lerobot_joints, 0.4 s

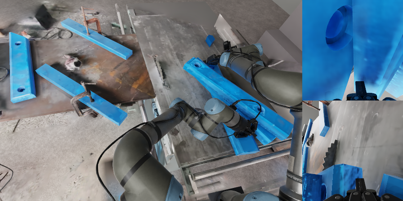R joints -107 -147 -62 -61 150 -25, 792 -519 69, 28 82 -51, 25 -57 -78, 0. L joints -144 -162 -42 -24 41 -78, 283 -596 72, -33 -81 -49, 26 -58 77, 0. Camera 94 30 799, 52 -18 -84, -19 -98 9
{"right_j1.pos": -107.1, "right_j2.pos": -147.3, "right_j3.pos": -62.4, "right_j4.pos": -60.6, "right_j5.pos": 149.7, "right_j6.pos": -24.8, "right_grip.pos": 0, "left_j1.pos": -144.4, "left_j2.pos": -162.4, "left_j3.pos": -42.3, "left_j4.pos": -23.8, "left_j5.pos": 41.3, "left_j6.pos": -78.5, "left_grip.pos": 0}

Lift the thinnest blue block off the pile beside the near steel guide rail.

{"right_j1.pos": -106.5, "right_j2.pos": -146.8, "right_j3.pos": -63.1, "right_j4.pos": -60.7, "right_j5.pos": 150.3, "right_j6.pos": -25.7, "right_grip.pos": 0, "left_j1.pos": -144.8, "left_j2.pos": -163.2, "left_j3.pos": -40.6, "left_j4.pos": -23.0, "left_j5.pos": 42.6, "left_j6.pos": -80.6, "left_grip.pos": 0}
